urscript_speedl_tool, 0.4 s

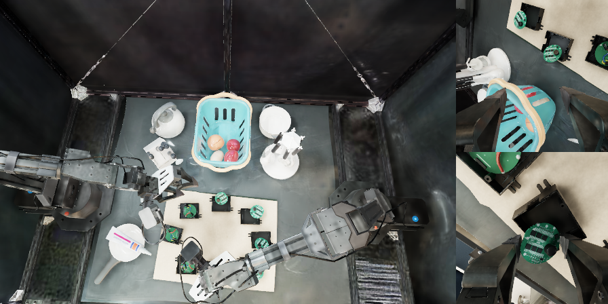R -31 927 -71, -3 100 -5, 68 6 73, 40. L -106 761 169, 70 71 -1, -69 68 -26, 57. Camera 959, 1 94 34, 100 -1 0

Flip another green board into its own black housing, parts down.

speedl(in_tool([0.041, 0.052, -0.092, 0.36, 0.08, 0.00]), a=5) # right
rq_move(138) # right
speedl(in_tool([0.000, 0.000, 0.000, 0.00, 0.00, 0.00]), a=5) # left
rq_move(23) # left
